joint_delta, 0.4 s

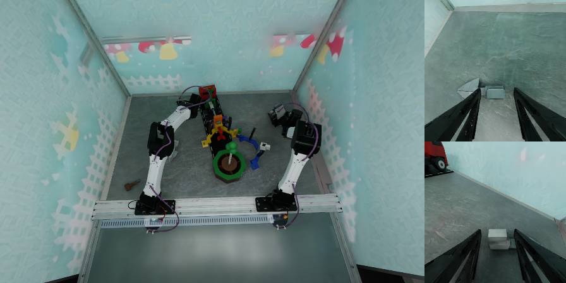R joints -18 129 66 39 -38 -31, 545 -379 44, 88 35 -32, 44 -86 27, 52. L joints -23 138 116 -48 -40 -37, 534 200 51, 48 49 -73, 44 -85 -28, 52. Camera -148 6 953, 48 0 -88, -2 -100 -1

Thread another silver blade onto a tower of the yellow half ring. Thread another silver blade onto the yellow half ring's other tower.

R500500500501500500448 L500500498501500500448
